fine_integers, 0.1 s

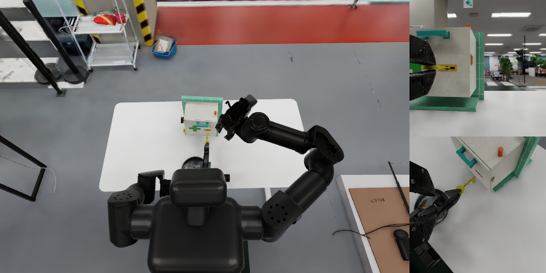R 421 -98 302, 14 15 -98, -68 -71 -21, 28. L 471 -26 105, 100 -5 0, 0 0 -100, 6. Camera -122 -30 1256, 49 1 -87, 1 -100 -1
42069,-9770,30219,-27291,10958,-1128,2783,47084,-2629,10493,-11835,12478,-12441,594

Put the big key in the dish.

42070,-9768,30221,-27289,10950,-1133,2824,45154,-1424,10497,-13073,13001,-12919,0
